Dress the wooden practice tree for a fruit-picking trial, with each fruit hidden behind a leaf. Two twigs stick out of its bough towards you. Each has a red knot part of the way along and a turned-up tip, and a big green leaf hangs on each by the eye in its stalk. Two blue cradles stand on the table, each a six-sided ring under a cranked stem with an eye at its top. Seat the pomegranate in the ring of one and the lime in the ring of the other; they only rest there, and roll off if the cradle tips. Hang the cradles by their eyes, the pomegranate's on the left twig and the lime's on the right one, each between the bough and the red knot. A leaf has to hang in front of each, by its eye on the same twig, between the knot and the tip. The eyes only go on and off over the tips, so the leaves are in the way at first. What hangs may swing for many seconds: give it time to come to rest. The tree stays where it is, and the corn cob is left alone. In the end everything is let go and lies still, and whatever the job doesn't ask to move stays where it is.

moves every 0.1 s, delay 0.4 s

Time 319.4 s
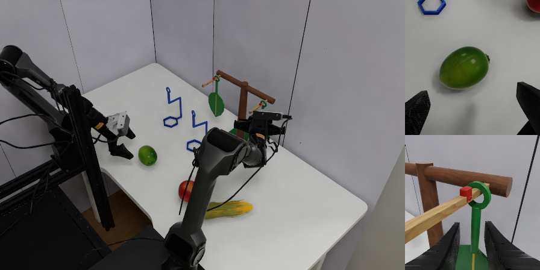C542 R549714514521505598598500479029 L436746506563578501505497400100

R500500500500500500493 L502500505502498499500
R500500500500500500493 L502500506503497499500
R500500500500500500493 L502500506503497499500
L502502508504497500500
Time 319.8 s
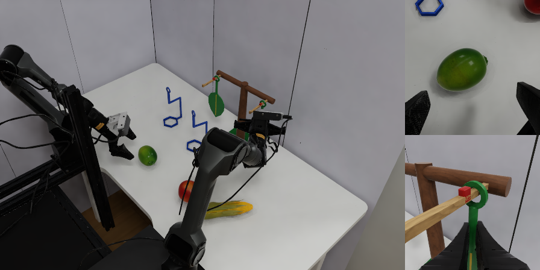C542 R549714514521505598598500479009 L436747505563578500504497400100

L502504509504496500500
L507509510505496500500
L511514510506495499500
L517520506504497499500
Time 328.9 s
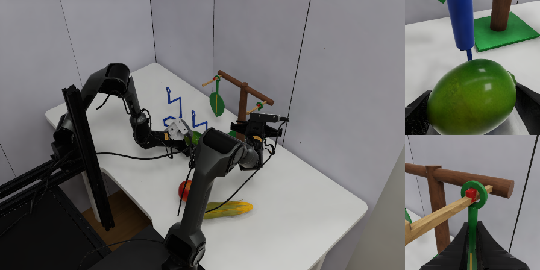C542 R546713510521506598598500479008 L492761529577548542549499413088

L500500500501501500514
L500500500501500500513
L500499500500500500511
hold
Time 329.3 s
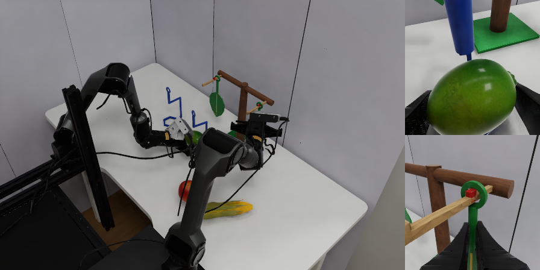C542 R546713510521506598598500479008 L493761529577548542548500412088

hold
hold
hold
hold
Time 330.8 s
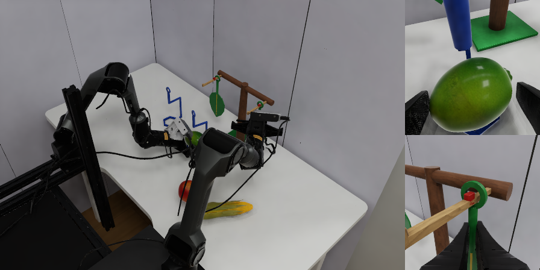C542 R547712511522506597598500478008 L491761528577549541547501412099

R497500501 L481480499501515496487
R498500501 L488480504500519495490
L495481506500521495485
L498482505500522495489
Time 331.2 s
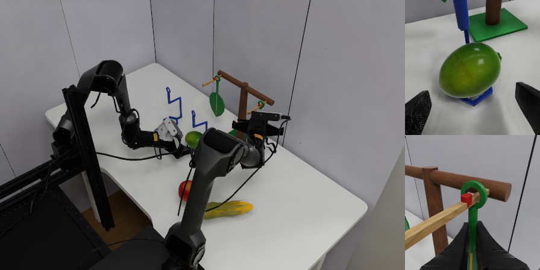C542 R547712511522506597598501478008 L482757524578549540545501411096

L498483504500522495485
L497484504500522495490
L497484504500522495486
L499483504500522495490
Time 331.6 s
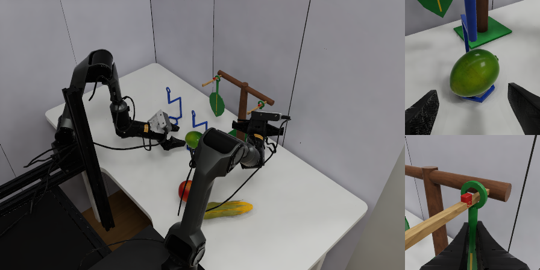C542 R547712511522506597598501478008 L478751527586545524527501404077

L500487501500516496495
L500489500500514498489
L499491501500513498489
L499490504500512498494
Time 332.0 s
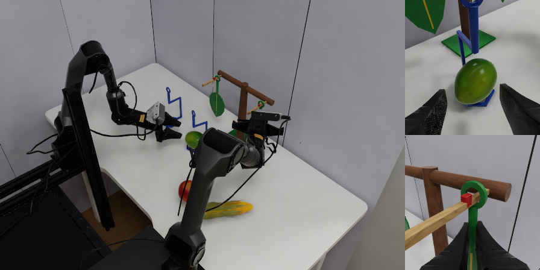C542 R547712511522506597598501478008 L478747530591541504504500400059

L499491503499511498500
L499492502499510498492
L499492502499510498492
L499491502499510498500
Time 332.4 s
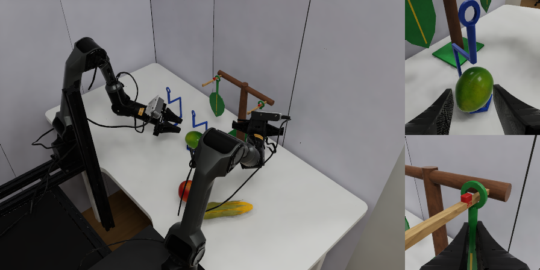C542 R547712511522506597598501478008 L478743531592537489488501401046

L499494500498508499500
L500497499498504499500
L500499498498502499500
L500500498
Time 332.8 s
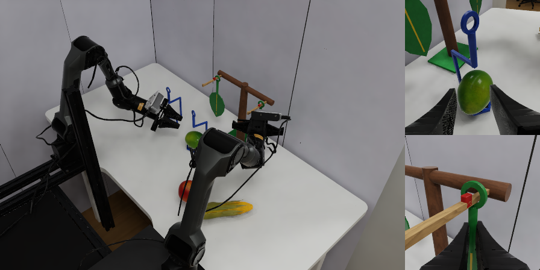C542 R547712511522506597598501478008 L478740533591536479477502403039

hold
hold
hold
hold
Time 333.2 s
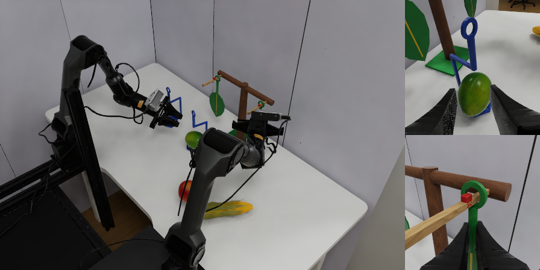C542 R547712511522506597598501478008 L477739533590535475472502404039

hold
hold
hold
R498501499 L506500497499500499500
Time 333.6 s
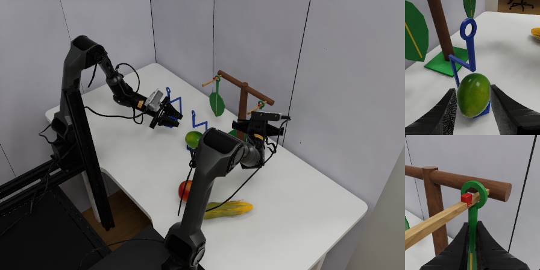C542 R547712511522506597598501478008 L477739533590534474472502404039

R496501497 L512500494499500498500
R494501496 L520499492498500496500
R493501495 L524498491498500495500
R494501495 L523498492499500494500
R496501495 L515498495500500496500
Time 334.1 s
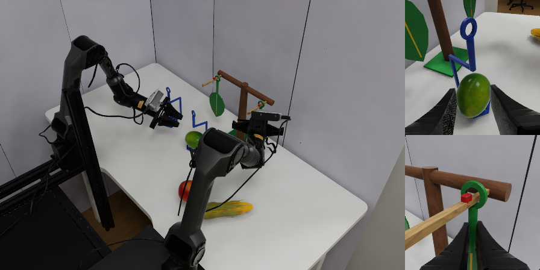C542 R547712511522506597598501478008 L478739532590534474472501404039

R497501496 L512498496501500497495
R497500496 L511498496501500497495
R497501496 L512499496
R497501496 L511499496500500497500
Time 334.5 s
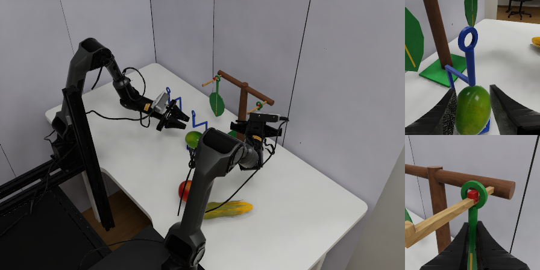C542 R546712510521505598598501479008 L484739530592529473472499404039

R498501497 L511498496
R499501498 L510498496
R499501498 L511498496501499498500
R499500498 L508499498
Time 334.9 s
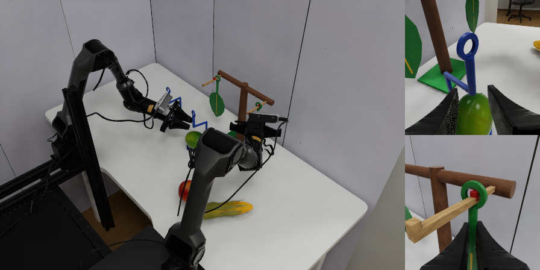C542 R545712509521505598598501479008 L488739529592527472472499404034

R499501498 L505500499
L503499499
L502499499
L502499499
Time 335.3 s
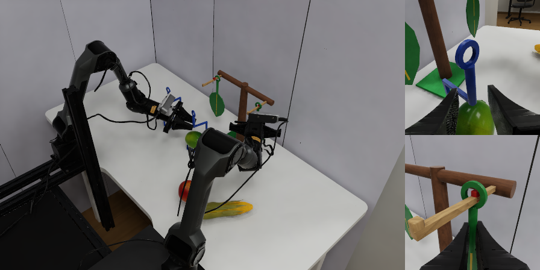C542 R545712509521505598598501479008 L491739528593525472472499404034

hold
hold
hold
hold
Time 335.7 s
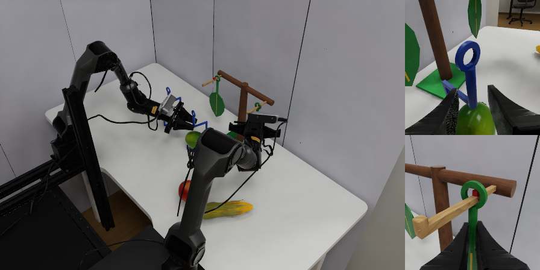C542 R544712509521505598598500479008 L491739528593525473472499404034

L500500500500500500466
L500500500500500500466
L500500500500500500481
L500500500500500500492
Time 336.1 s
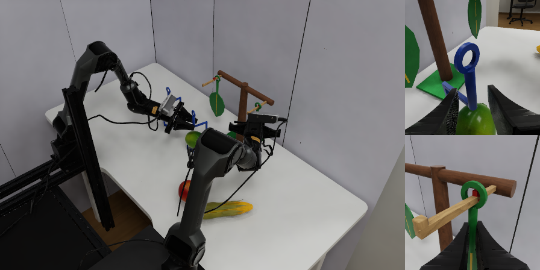C542 R544712509521505598598500479008 L492739528593524473472500404034

L500500500500500500492
L500500500500500500492
hold
hold
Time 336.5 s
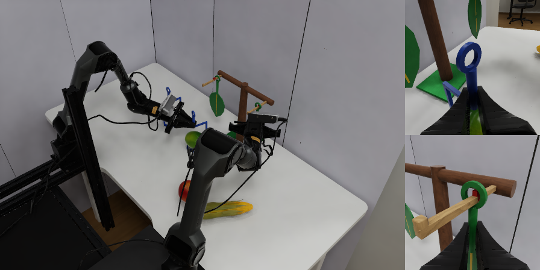C542 R544712509521505598598500479008 L492739528593524473472500404009

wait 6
R497501497 L500494500
R495502494 L500488500
R492501491 L499477500
R491499491 L499469499
R491497493 L499471498
R490496492 L499476498
R489496491 L499479499
R492496492 L500484499
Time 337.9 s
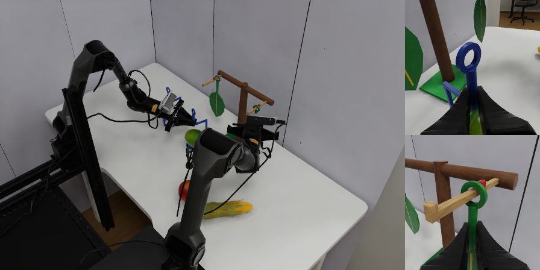C542 R543714507522507597598501478008 L492736528593525474473501404009

R493496493 L500489499
R493495494 L500494499
R495496496 L500495499
R495496496 L500495499
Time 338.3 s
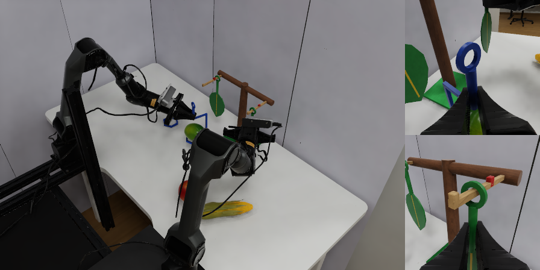C542 R539714504522507597598501478008 L492729528593525474473500404009

R495497496501499500493 L500495499
R494497495 L500495499
R493497495 L500497499
R494497495
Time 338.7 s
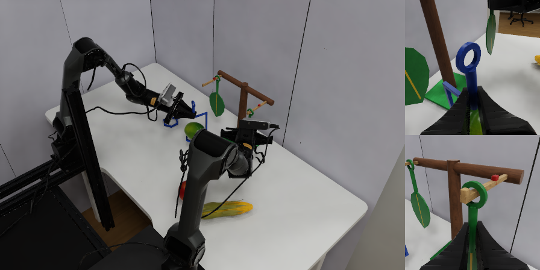C542 R537713502521507597598500478009 L492728528593525474473500404009

R495497496
R496497498
R497497499
R498497500
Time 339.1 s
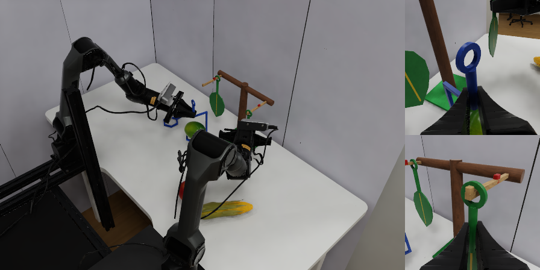C542 R536713500521508597598501479009 L492727528593525473472500404009

R498497500
R498497500
R498497500
R499497500
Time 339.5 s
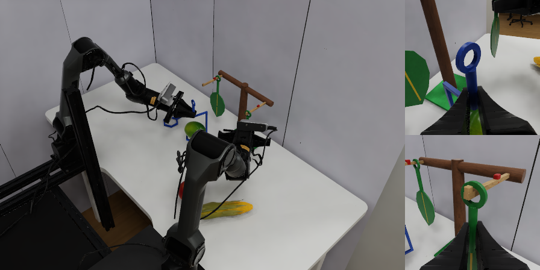C542 R535713500521508597598501479009 L492727528593525473472500404009

R499498500
hold
hold
hold
hold
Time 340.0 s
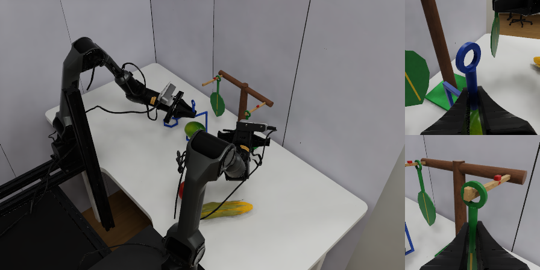C542 R535713500521507598598501479009 L492727528593525473472500404009

R501502500
R501502500
R503501502
R505500504
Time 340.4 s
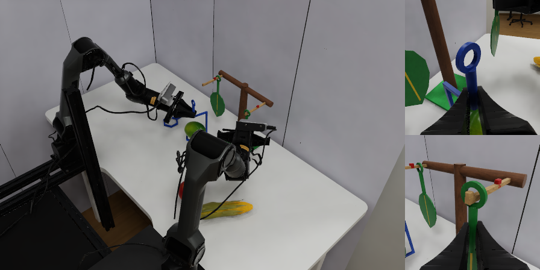C542 R535712500521506598598501479009 L492727528593525473472500404009

R506500504
R505499504
R503499504
R502499502
R501499501
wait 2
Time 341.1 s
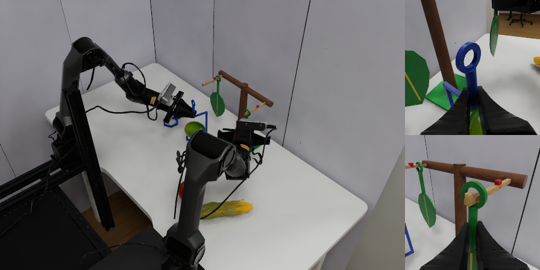C542 R535712500521506598598500479009 L492727528593525473472500404009

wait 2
R500500500
R499500499
R497500497
R495500496
R495501495
R495501496
R497500497
R498500497
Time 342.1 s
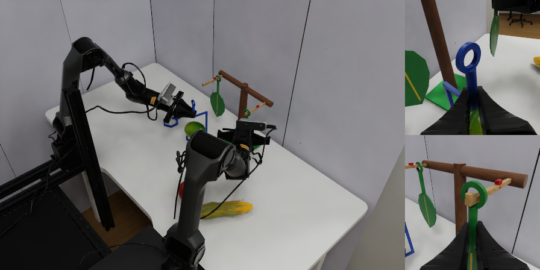C542 R535712500521506598598500479009 L492727528593525473472500404009

R499500498
R499500498
hold
R499500498
